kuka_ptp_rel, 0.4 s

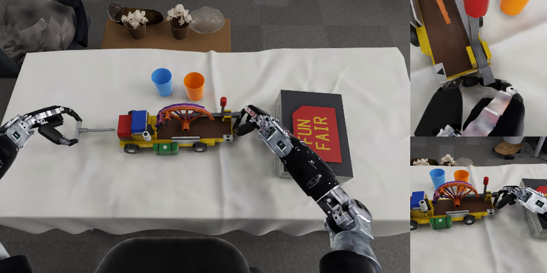R joints -54 -26 40 -59 -4 33 16, 500 -121 14, 18 54 -82, 95 -33 0, 0, tips 27 31 139, 16 53 137, 2 26 75, -14 30 76, -32 34 79. L joints -81 58 -126 -42 67 -24 -19, 469 349 46, -1 -62 -78, 100 3 -4, 59, tips -16 7 143, -6 89 138, 6 33 70, 22 35 69, 39 39 69. Camera 112 -23 772, 42 0 -91, -1 -100 0

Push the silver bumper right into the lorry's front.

L: PTP_REL {A1 1.29, A2 -0.94, A3 0.30, A4 0.95, A5 0.19, A6 -1.24, A7 1.25}
L: GRIP(13.3)
